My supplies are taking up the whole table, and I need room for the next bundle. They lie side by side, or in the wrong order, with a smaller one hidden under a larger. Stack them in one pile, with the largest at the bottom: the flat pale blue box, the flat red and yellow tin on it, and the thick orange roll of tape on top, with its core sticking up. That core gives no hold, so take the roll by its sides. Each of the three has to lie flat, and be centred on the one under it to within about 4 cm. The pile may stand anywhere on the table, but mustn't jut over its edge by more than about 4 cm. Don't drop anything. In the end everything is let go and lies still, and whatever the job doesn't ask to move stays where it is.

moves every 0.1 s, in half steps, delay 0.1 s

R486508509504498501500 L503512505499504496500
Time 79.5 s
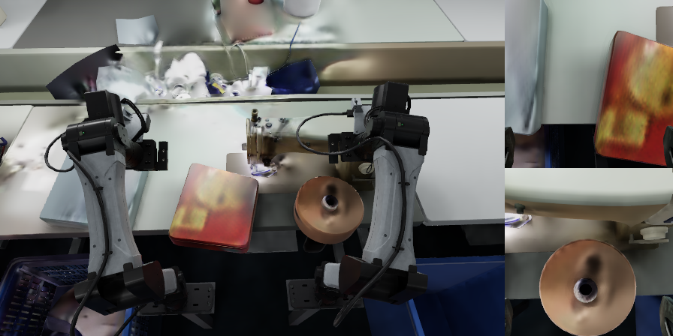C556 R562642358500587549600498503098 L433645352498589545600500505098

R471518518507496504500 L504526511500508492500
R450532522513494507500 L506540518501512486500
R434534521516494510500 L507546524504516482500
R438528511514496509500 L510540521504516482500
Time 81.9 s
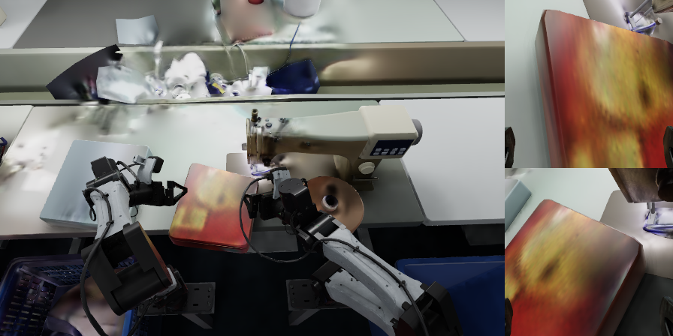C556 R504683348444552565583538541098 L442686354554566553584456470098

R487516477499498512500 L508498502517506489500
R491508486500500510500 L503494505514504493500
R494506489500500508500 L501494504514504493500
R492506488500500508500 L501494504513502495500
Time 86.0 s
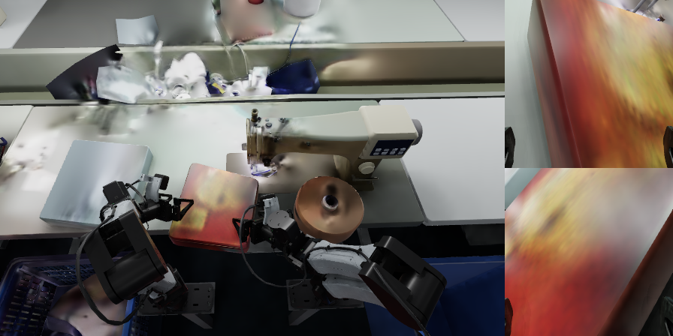C556 R495704340437548561577545545098 L446702354558555560581456461098

R481494514 L537516481491498496500
R478486518 L530514482491498496500
R476482517 L530516482491498496500
R474484517 L532516482491498496500
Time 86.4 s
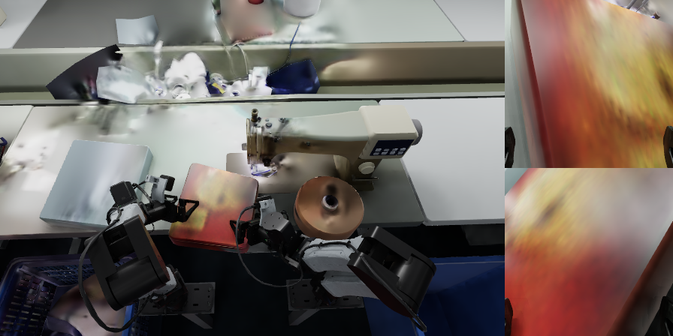C556 R493705341438548561578544545098 L449702354558555559581456462098

R472484515 L532516482493498496500
R472484515 L530516482493498496500
R475484511 L524516483491498496500
R479484510 L520516482491500496500
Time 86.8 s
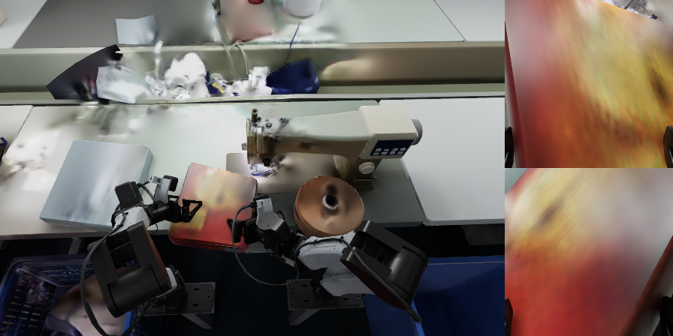C556 R492705342439548563579543543098 L451702354557556560582456462098

R480482508501498506500 L520516482491502496500
R480482508501498506500 L522516482493502496500
R480482508501498506500 L520516482493502496500
R480484508501498506500 L521516480493502496500
R482484506501496506500 L520514482493502494500
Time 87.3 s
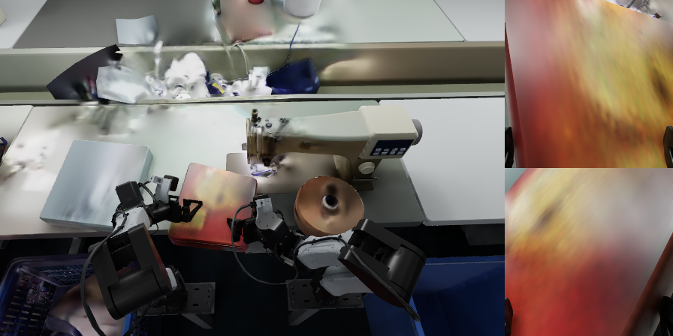C556 R492705343440548564580543542098 L451702354556557560583458463098

R483484502501496506500 L520514484491502492500
R484484501501494506500 L520512484492502490500
R484484501501494506500 L519510486494502490500
R484484501501494504500 L517510487494502490500
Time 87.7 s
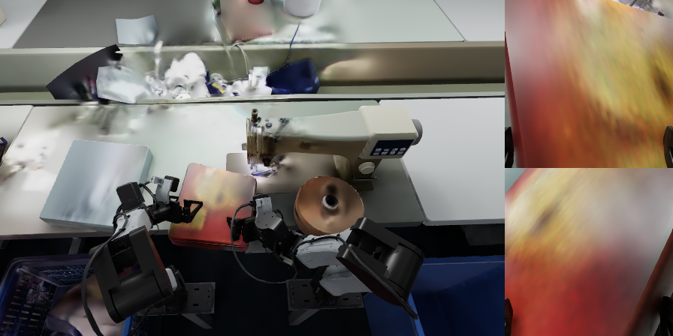C556 R492705343441549564580543541098 L451702354555557561584459463098

R484484501501494504500 L517508487492502490500
R484484499501494506500 L517508487492504490500
R484484499501494506500 L517508487492504490500
R484484499501494506500 L517508487492504490500
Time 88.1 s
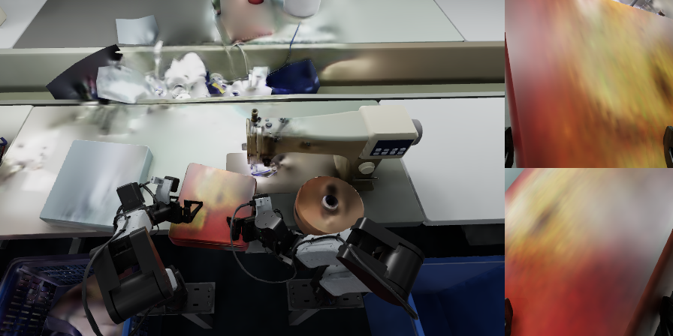C556 R492705343441549564581543541098 L451702353555557561584459463099

R484484499501494506500 L517508487492504490500
R484484499501494506500 L517508487494504490500
R484484499501494506500 L517508487492504490500
R484484499501494506500 L517508487492504490500
R484484499501492506500 L517508487494504490500
R477470491502486511500 L522486491494508482500
R472454486502478517500 L526464491495514474500
R471432483504478517500 L528442494499514475500
R465410482504476519500 L526422502509514479500
R445382480508476520500 L509398506516512483500
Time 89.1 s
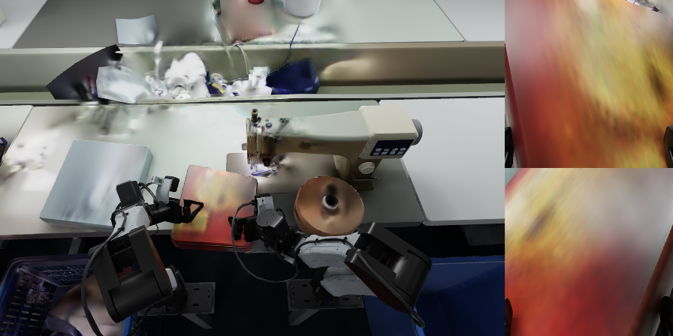C556 R494704342443554562582542539099 L452701350559561553580449469099

R424358482511478525500 L489374514523510487500
R423372486513478527500 L491382525533512489500
R413370487512478529500 L476378527539510492500
R403376483507476524500 L465374521535508489500
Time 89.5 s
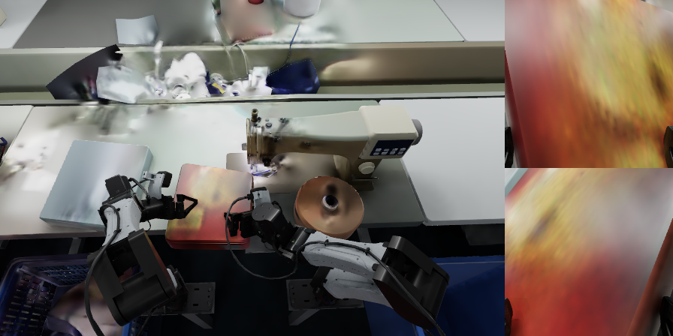C556 R490694343441551562581542541099 L447693349557563553581449473099

R386384490506470522500 L445380529535504489500
R378400496506468522500 L436394539539502492500
R391428491502466517500 L449412536539504492500
R392442487501462515500 L450418534536502493500
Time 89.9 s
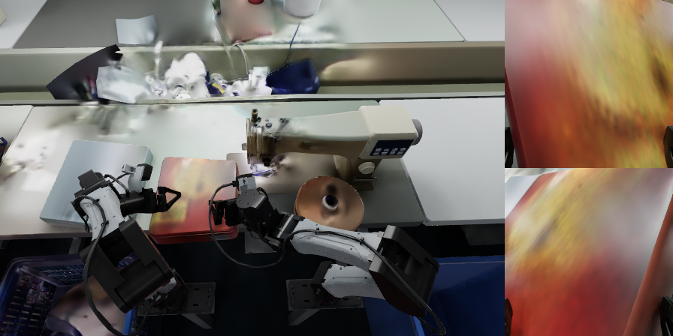C556 R477683348438549561578544544099 L434684350554562556583449477099

R386442488503458515500 L441416536536498493500
R388444486503458515500 L445418537534498495500
R387444484503456515500 L441420536534496495500
R384446485501456515500 L437422538534494495500
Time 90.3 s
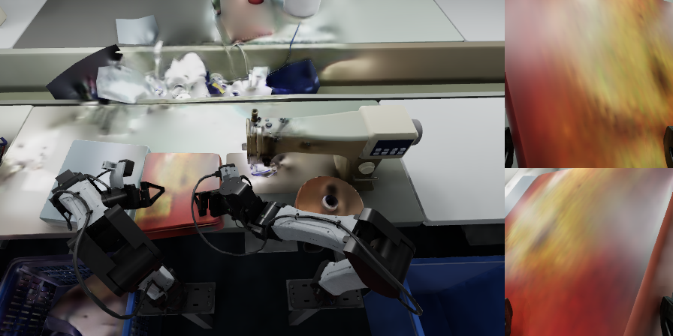C556 R465680353434548557575544550099 L422681353550562561585450482099

R389446482501456515500 L443424535532496495500
R388450480501456515500 L441426534532496495500
R384452479499454514500 L437428536529494496500
R389456476499456514500 L441430534529494496500
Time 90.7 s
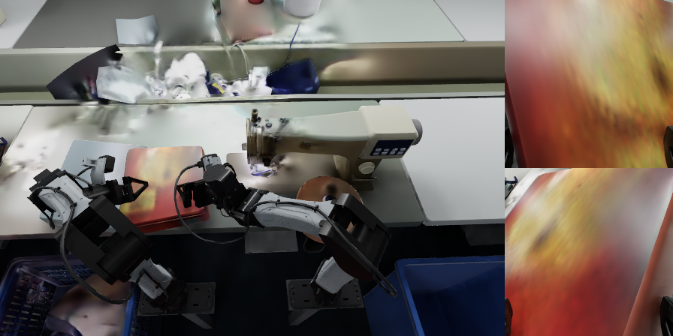C556 R454678357430548553571544555099 L411679354546562564586450487099

R389458472499454514500 L441432534529494496500
R385460471499454512500 L438432534529494496500
R390462468499454512500 L442436532529496496500
R387464463499454512500 L440436532529494496500
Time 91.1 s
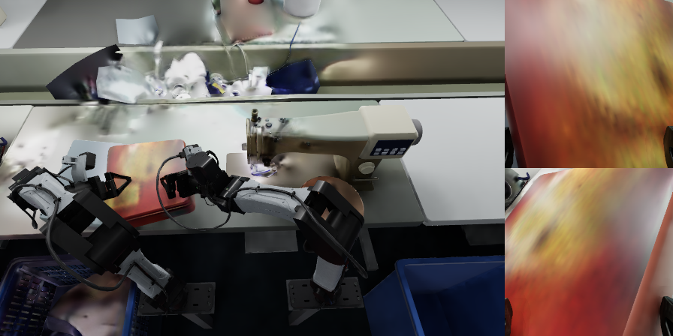C556 R442676362426548547567545560099 L399677356541561568587451492099

R385466463499454512500 L436436533529494498500
R390468460499456512500 L441436534529496498500
R389470456499456512500 L439438534527494498500
R385474455498454510500 L436440533527494498500
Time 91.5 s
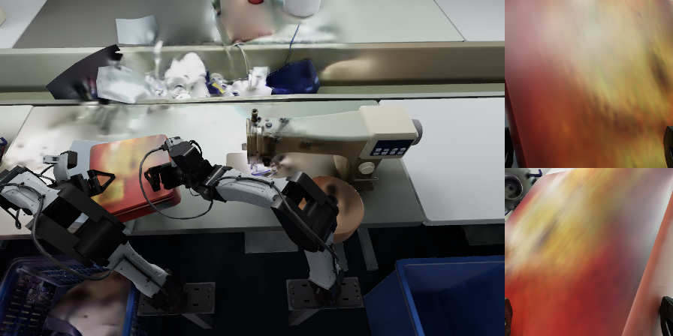C556 R430676367423548542563545564099 L388677358537561570587451497099

R390474452499456512500 L440440532527494498500
R387476447499454512500 L438442532527494498500
R385480445498454510500 L436442533527494500500
R390480442498456510500 L440442532527494500500
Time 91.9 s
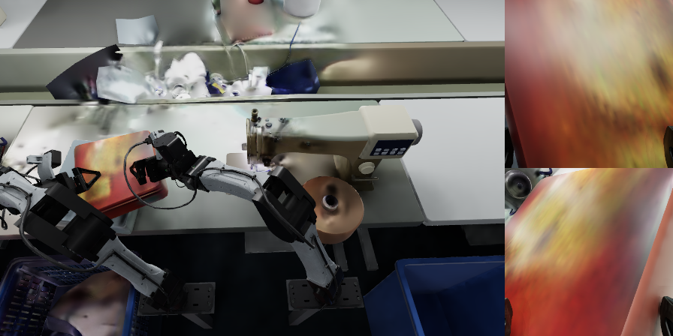C556 R415676373419547536557546569099 L374678360532561573587451503099

R389482437498456510500 L438442532527494500500
R383484436500454508500 L434440533527494500500
R390484431500456510500 L438440534526494502500
R397500427500456508500 L444454531526494502500
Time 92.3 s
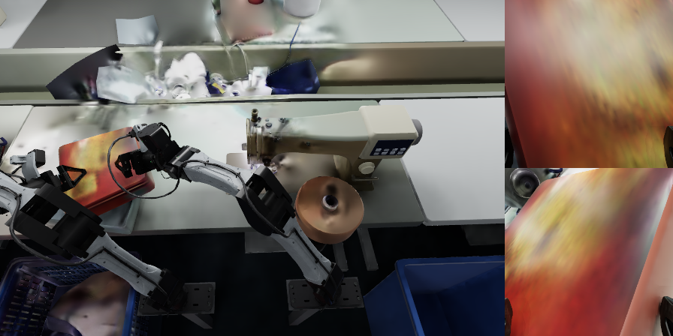C556 R405676377417546531552546572099 L364679361528560575586450508099

R402514424498458508500 L449466530526496504500
R415524418498460508500 L461474528525500505500
R433532412497464505500 L474480527525502505500
R448532407497466505500 L488480526525504507500
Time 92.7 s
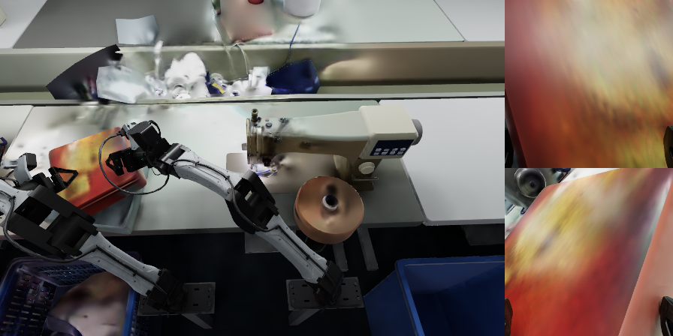C556 R397682379415546526548546574099 L357685362525560576586450512099

R452526408499468506500 L495484522525506505500
R460530412499470506500 L504492519522506501500
R464548410496472501500 L506496518522506501500
R475562425493478494500 L501498513518504502500
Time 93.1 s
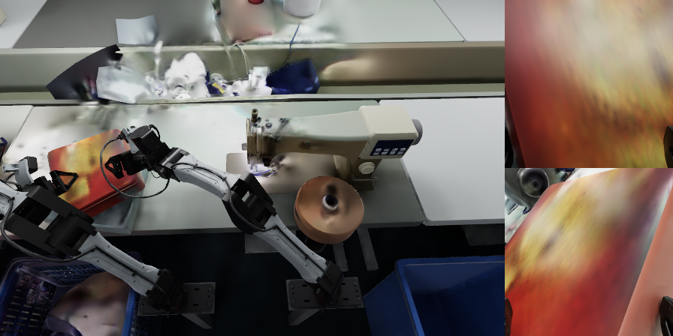C556 R396684380414542527546546576099 L355687363522557579587452510099

R482566439492482490500 L498510502508502502500
R499546457494486490500 L480498490501500504500
R516532473496490491500 L461486481498498508500
R527502479495490493500 L446466476498500508500
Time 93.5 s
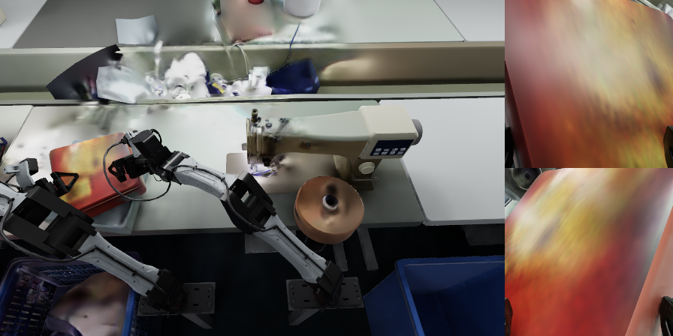C556 R397690379415545526547546575099 L356688363526556579584447510099

R538466486497490495500 L432448475501500513500
R539436490497492495500 L431422479506500522500
R539410500 L429402477508498528500
R529422506 L438424474508498528500
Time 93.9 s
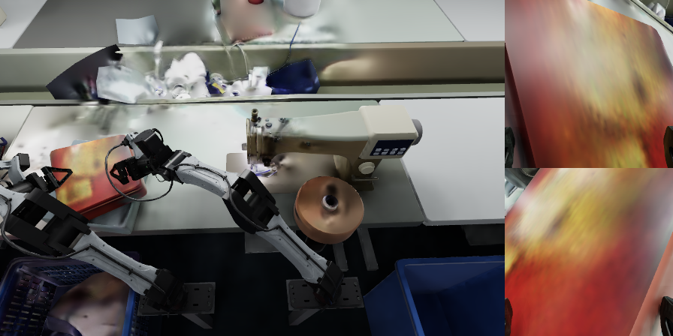C556 R399684375414548518543548576099 L353677363528556578583445509099

R525438516508504502500 L446458474509498526500
R525462518506506501500 L454488474506498522500
R524478520504506499500 L458496475502496519500
R524486520503506497500 L460492475502496519500
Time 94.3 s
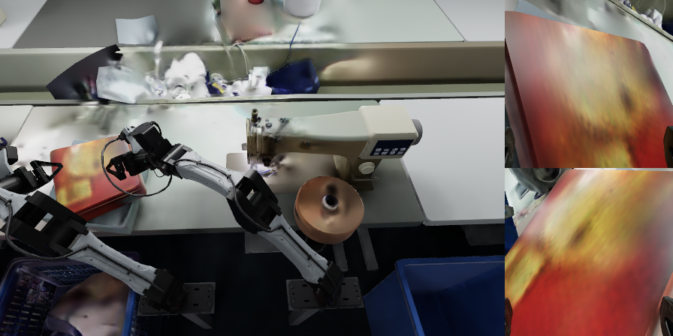C556 R399679374413546518541548577099 L351675363527555579584446508099

R526490520503508495500 L461490473502496519500
R525492518503508495500 L466490478502498517500
R519498514503506497500 L478494487499498512500
R510510510501504496500 L491502496498500508500
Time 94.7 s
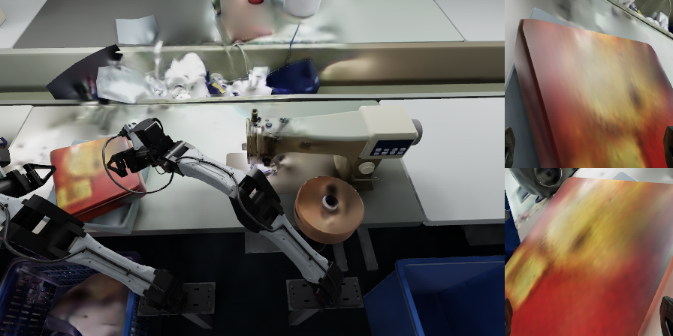C556 R401676376413545520542547578099 L347674360523555580587452509099

R505520505499504496500 L498504500
R502520502
R500516502
R498506500
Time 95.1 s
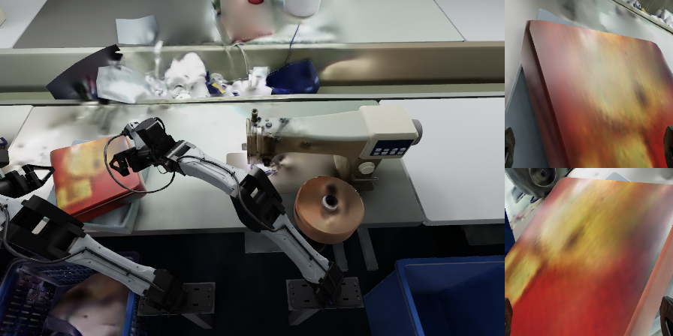C556 R402677377414547521544546577099 L346674359522556580588453509099

R498504500
R498504500
R497506497
R496504499
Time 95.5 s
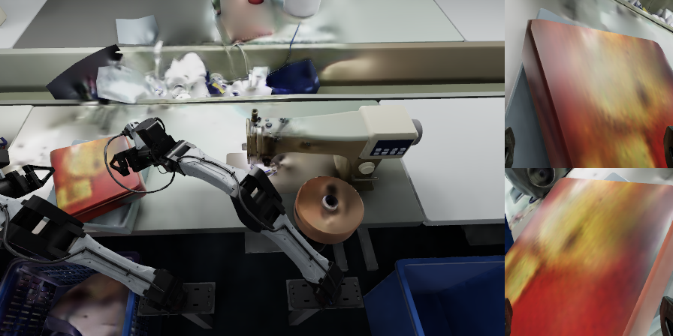C556 R402677377414547521544546577099 L346675359522556580588453509099

R498504500 L502496500
R498504500 L502494500
R498504500 L502494500
R498504500 L502494502
R498504500 L502494500
R508500493501498496500 L510490502496500499500
R519496490501496494500 L520484504492498500500
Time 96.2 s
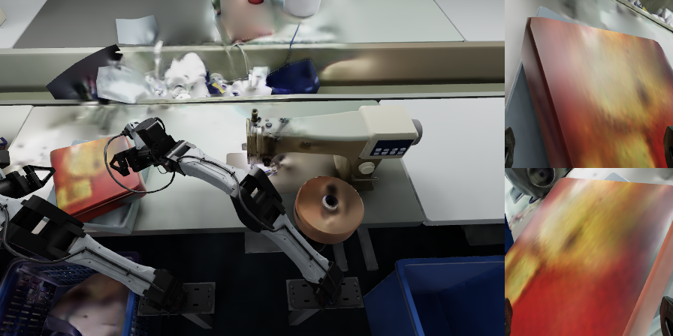C556 R402678377415548521545546577099 L347675359522557579587453510099

R537488481502492490500 L534478505486494499500
R554474475503490488500 L546468506482492500500
R569444474508486491500 L563460512480492500500
R578426472511484494500 L569464511478488499500
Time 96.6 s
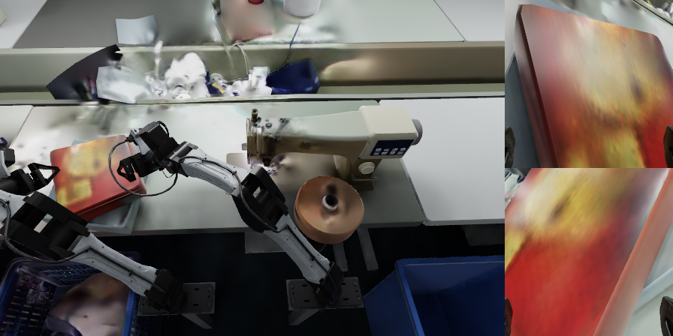C556 R409682373419556518547544577099 L353673360521563575587453515099

R556434477511486498500 L550478505482490498500
R557446473509484496500 L551486503480488496500
R566464467506482493500 L555492502478486495500
R566472467506484493500 L554494504480486496500
